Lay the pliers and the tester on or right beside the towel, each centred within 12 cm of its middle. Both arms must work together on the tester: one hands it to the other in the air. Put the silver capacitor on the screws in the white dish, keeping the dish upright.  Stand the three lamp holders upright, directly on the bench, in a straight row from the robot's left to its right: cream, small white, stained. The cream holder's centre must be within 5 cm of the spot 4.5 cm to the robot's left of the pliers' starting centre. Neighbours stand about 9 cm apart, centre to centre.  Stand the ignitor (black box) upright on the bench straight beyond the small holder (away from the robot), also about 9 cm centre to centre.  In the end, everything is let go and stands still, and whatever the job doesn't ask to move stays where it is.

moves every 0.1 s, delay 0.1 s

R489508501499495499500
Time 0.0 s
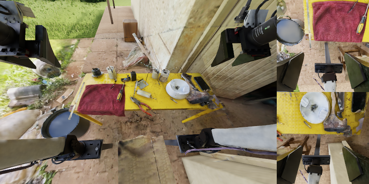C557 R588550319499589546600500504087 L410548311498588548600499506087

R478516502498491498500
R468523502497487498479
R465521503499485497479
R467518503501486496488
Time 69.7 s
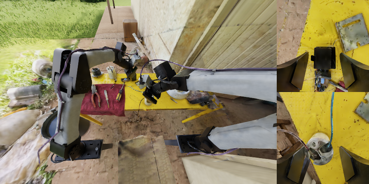C557 R515607312443580519533501594073 L491614367569570520528501404068

R507473492
R508479491
R508477492
R506475494
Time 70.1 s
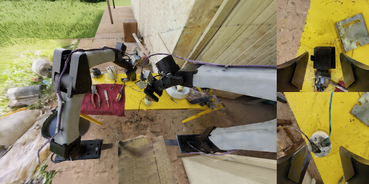C557 R516603312443580518533502594073 L491614367569570520528500404068

R505475495
R505477494 L501497500
R505478494 L501497501
R505478494 L500497501
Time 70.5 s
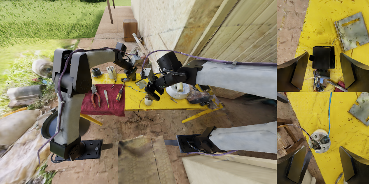C557 R517600311443580518533502594073 L491614367569570519528500404068

R505479494 L500497501
R504482494 L501498500
R504484495
R503485495
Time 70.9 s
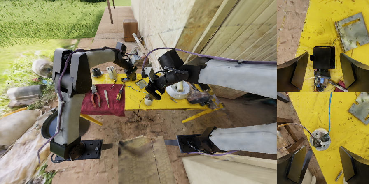C557 R517598311443581517533503594073 L491614367569570520528500404068

R502485496
R502486496
R502486496
R502487497
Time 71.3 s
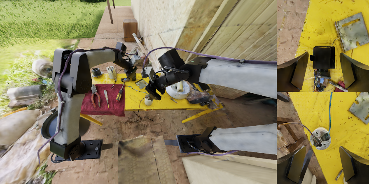C557 R517596311443580518533502594073 L491614367569570520528500404068

R501492498
R501498498
R501502499
R500503499
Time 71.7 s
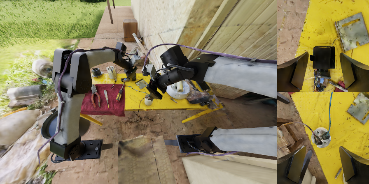C557 R518594310443580518533502595073 L491614367569570520528500404068

R500502500
hold
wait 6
L500499501501500500460
L500499500501500500460
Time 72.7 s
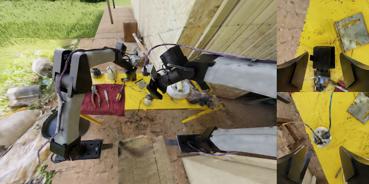C557 R518594310443580518533502595073 L491614367569570520528500404052

L500499500501500500460
L499500501501500500460
L499499501501500500460
L500499501501500500460
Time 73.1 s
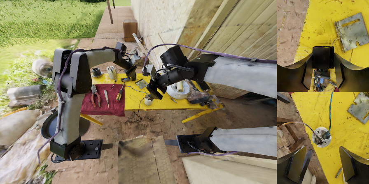C557 R518594310443580518533502595073 L491614367569570520528500404041

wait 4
R506501508
R511500515
R519499525501500501514 L499491500
R522496531501499502514 L498482500
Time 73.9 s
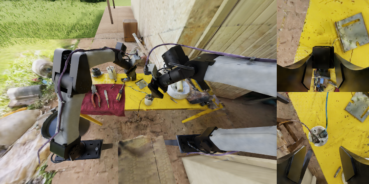C557 R523595316443579520536502593083 L491614367569570520528500404041

R523493534502498503509 L499472498
R523493534502496503500 L500463497
R516495522501495502500 L500461497
R516496521500494502500 L506457491
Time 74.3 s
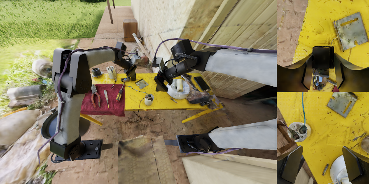C557 R530593327441577523538501593087 L491612366568571519528498404041

R518496522500495502500 L512456483
R516496520500496502500 L513461482
R518496521500496502500 L520470472
R517496522499495502500 L524480467
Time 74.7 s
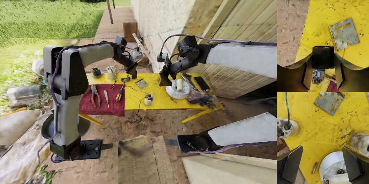C557 R537592336439576524536500593087 L494604360568570519526501403041

R514496520499496502500 L521486471498498499490
R517498520499496502500 L525485474
R517498518498496503500 L527483476502497498490
R516498518498496503500 L525482478503497498490
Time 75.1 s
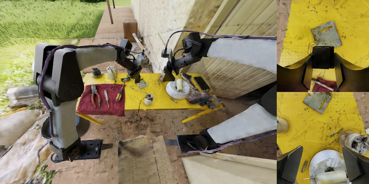C557 R544591346437574525536499593087 L501605348567573515526497403041

R518498521498497503500 L529482477504497497490
R518498521498496503500 L530484477504497496490
R515498517498496503500 L525485481504496497490
R515502516498496503500 L524489484504496497490
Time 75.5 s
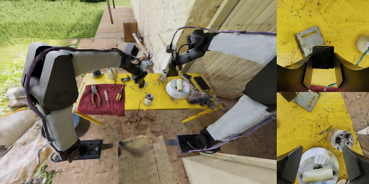C557 R550590355436572527536498593087 L508606339567573515525497403041

R513504513497497503500 L522492488504496496490
R510505513497497503500 L519494489504496496490
R506504507497497502500 L516490495504497496490
R503507503496497502500 L513490501504497496490
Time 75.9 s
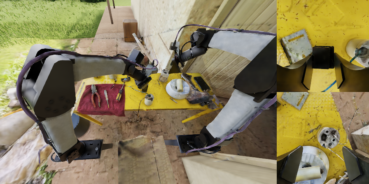C557 R555591361435571527535497593087 L512610332566574515526496403041

R500508501496497502500 L510490506505497496490
R500510502496498502500 L507493507504497496490
R500510501496498502500 L507495505504498497490
R500509501497498502500 L508495504503498497490
